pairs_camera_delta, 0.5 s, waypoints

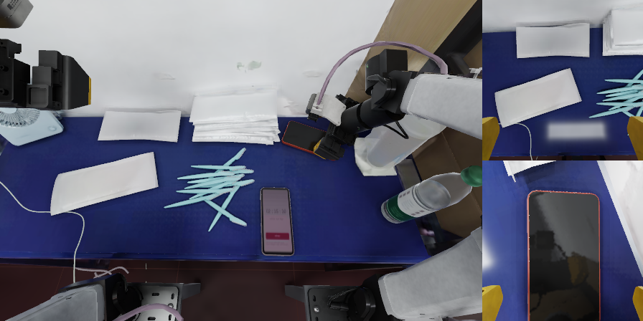R 215 -75 575, -31 12 94, 39 -89 24, 94. L -267 -91 299, 1 -2 100, 100 3 -1, 94. Camera 549, -1 -46 -89

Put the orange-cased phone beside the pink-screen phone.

R: position x=-6 y=+19 z=+46 rotation rx=+0.0 ry=-0.2 rz=-0.5 | L: position x=+0 y=+0 z=+0 rotation rx=+0.1 ry=+0.0 rz=+0.0
